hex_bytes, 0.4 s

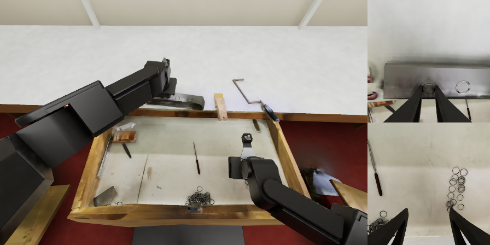R 199 586 152, 2 95 30, 100 -2 -3, 59. L -76 531 428, 4 98 21, 99 -1 -15, 19. Base. Camera 710, 0 87 49, 100 0 0

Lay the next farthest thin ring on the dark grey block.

8008008008008008006547F680281A7FB7F57FFE0C800800800
